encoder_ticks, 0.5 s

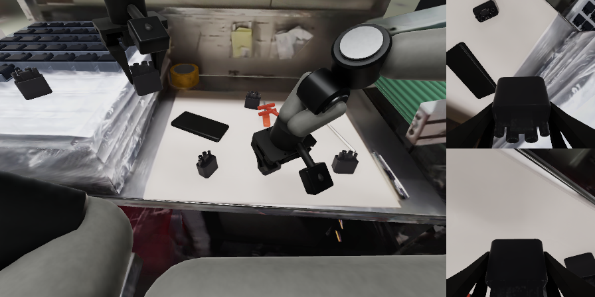R joints 42 141 91 -133 4 -46 -55, 373 -48 71, 21 9 -97, -45 89 -1, 48. L joints 12 132 56 -114 47 -32 -91, 451 202 235, -1 1 -100, -54 84 1, 48. Torso joints 492. Base. Camera 62 59 428, 70 -1 -71, -1 -100 0
2526,3655,3088,533,2090,1528,1417,48,2182,3551,2687,747,2582,1685,1011,48,492,0,0,2048

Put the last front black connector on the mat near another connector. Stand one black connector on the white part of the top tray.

2522,3754,3090,565,2085,1562,1466,38,2112,3522,2555,767,2548,1673,1005,37,492,0,0,2049
